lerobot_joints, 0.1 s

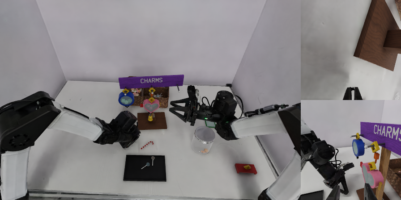R joints 25 97 41 55 -52 0, 319 -103 224, 23 97 -1, 97 -23 -1, 30. L joints -50 115 60 7 -9 -83, 327 47 25, 54 -40 -74, 38 -67 64, 3. Camera -163 -11 691, 75 0 -67, 2 -100 2
{"right_j1.pos": 25.4, "right_j2.pos": 96.6, "right_j3.pos": 40.6, "right_j4.pos": 55.2, "right_j5.pos": -51.5, "right_j6.pos": 0.1, "right_grip.pos": 32, "left_j1.pos": -50.5, "left_j2.pos": 114.8, "left_j3.pos": 59.7, "left_j4.pos": 6.6, "left_j5.pos": -9.2, "left_j6.pos": -82.7, "left_grip.pos": 3}

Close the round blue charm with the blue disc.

{"right_j1.pos": 25.4, "right_j2.pos": 96.6, "right_j3.pos": 40.6, "right_j4.pos": 55.2, "right_j5.pos": -51.5, "right_j6.pos": 0.1, "right_grip.pos": 32, "left_j1.pos": -49.3, "left_j2.pos": 117.2, "left_j3.pos": 61.9, "left_j4.pos": 10.2, "left_j5.pos": -6.7, "left_j6.pos": -82.1, "left_grip.pos": 3}
